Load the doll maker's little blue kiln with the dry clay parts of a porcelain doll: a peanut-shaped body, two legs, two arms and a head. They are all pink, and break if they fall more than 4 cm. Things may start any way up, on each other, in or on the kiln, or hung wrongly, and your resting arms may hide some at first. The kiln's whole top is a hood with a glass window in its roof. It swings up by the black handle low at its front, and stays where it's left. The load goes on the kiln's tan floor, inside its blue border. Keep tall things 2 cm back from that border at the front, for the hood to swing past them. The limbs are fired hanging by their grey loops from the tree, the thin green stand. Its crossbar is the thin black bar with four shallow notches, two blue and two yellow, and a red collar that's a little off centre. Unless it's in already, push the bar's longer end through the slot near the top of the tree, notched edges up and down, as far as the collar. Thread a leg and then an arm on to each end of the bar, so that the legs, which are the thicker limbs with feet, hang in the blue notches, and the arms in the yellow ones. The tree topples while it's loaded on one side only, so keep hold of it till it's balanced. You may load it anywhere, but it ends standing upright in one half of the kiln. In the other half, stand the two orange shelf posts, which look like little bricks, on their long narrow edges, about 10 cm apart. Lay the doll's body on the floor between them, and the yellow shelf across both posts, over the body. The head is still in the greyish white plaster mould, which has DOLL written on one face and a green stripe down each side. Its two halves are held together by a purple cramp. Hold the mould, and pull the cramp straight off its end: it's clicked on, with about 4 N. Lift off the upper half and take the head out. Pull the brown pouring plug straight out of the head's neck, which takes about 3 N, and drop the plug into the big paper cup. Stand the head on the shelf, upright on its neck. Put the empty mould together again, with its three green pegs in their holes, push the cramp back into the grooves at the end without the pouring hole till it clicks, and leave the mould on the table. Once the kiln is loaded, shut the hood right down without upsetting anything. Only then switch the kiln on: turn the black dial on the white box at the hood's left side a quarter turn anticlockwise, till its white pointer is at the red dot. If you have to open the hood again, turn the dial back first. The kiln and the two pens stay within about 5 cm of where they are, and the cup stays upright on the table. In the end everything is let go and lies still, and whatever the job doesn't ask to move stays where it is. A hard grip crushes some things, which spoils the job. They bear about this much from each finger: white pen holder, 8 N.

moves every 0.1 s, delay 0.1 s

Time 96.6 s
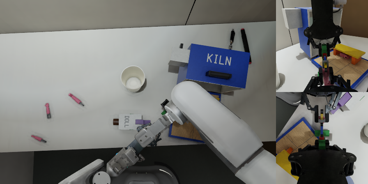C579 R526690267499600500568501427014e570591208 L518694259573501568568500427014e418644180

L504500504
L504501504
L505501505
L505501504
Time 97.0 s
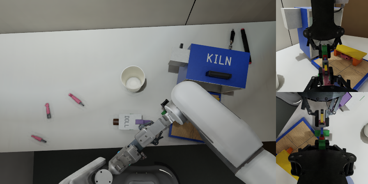C579 R526690267499600500568501427014e570591208 L520694261573501568568500427014e420644181

L504501504
L504502504
L502502502
hold
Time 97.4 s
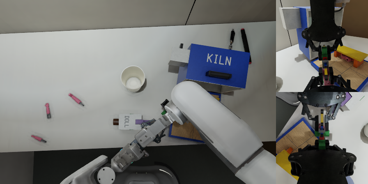C579 R526690267499600500568501427014e570591208 L522694262573501568568500427014e422644182

hold
hold
L500501500499500501514
L500501500499500501509
L500499500500500500506
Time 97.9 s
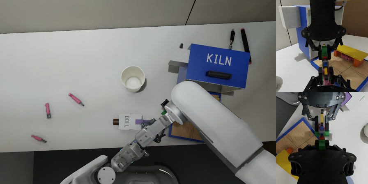C579 R526690267499600500568501427014e570591208 L522694262573502568568500427023e422644182

hold
hold
hold
L489501490
L479500480
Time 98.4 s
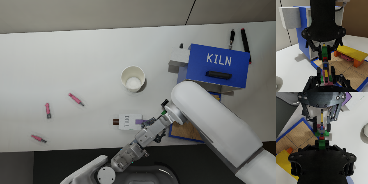C579 R526690267499600500568501427014e570591208 L520693262573501569569501427023e417642181

L461504472498504507500
L450504469497508514500
R493492500500495501490 L438503473497512520500
R487483501501490503490e497485500 L437503474496514523500
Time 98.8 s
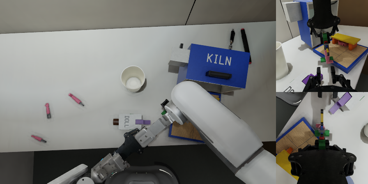C579 R526689266498600500570501429014e570589208 L501696249578518560559509420023e400632175

R479473502503485505490e498479499 L433502477496514525500e451451478
R477467503504482505490 L434502477496515525500e460454475
R473470502503480506490 L432501481497514525500
R471475502503480507490 L433501482497514526500
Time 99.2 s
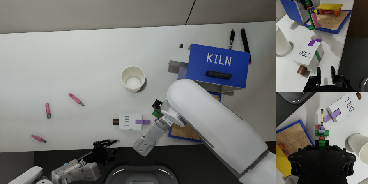C579 R516678266490599502586509449014e569584208 L473699238576551540534521408023e382614168

R470486502504480507490 L431502489496514527500
R470492503504479506490 L430502497496515527500
R470501502503479506490 L430502509496515527500
R470507502503480507490 L430503516496515528500
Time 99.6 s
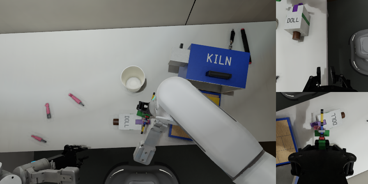C579 R503674267480598502596520479014e565583208 L444702234556581518502521402023e377603164

R476510500502484506490 L431502521496515528500
R481509500501488504490 L432502522496515528500e509500521
R491505501501494502490 L437503521497514526500e511502521
R497502500e501508500 L443503519497513523500
